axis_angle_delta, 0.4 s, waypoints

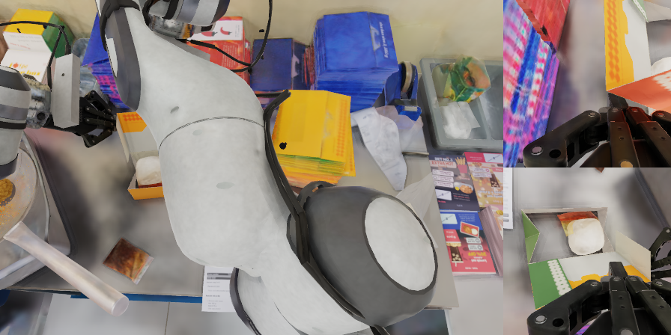R 525 215 204, -39 33 -86, 1 94 35, 0. L 537 316 101, 25 -58 -77, -97 -14 -21, 2. Camera 152 3 753, 41 1 -91, 4 -100 1

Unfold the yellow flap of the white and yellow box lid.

right position: -0.1 0.1 -0.4; rotation: -0.84 -0.50 0.22 0.3
left position: -3.5 -0.9 1.8; rotation: -0.19 0.97 -0.14 4.3; gripper: 0.2
